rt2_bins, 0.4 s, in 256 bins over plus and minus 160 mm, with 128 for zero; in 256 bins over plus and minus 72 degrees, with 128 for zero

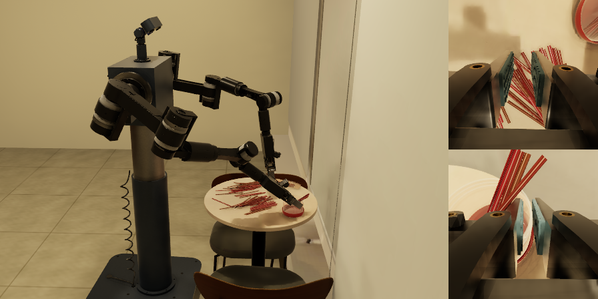R 646 -120 60, 71 29 -64, 38 -93 0, 9. L 539 41 92, 15 -10 -98, 17 -98 12, 18. Camera 521 -1775 891, -10 93 -34, 99 11 0

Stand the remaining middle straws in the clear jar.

0 128 128 128 128 128 128 245 99 161 89 137 141 154 196
